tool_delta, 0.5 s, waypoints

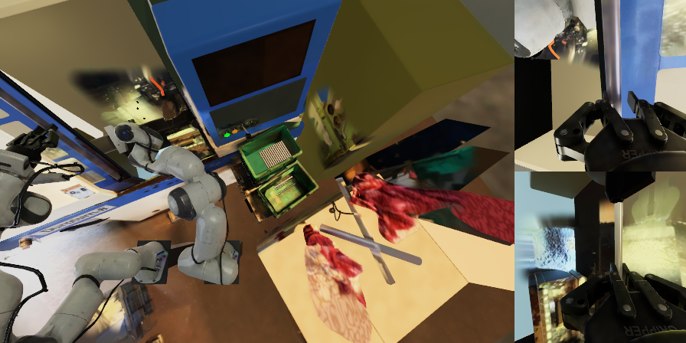R -669 948 516, -39 80 45, -30 -57 76, 13. L -733 579 328, -9 34 94, -100 0 -9, 38. Camera 1206, 0 96 28, 100 0 0

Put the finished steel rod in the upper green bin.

R460459463510507506488 L500500500500500500499
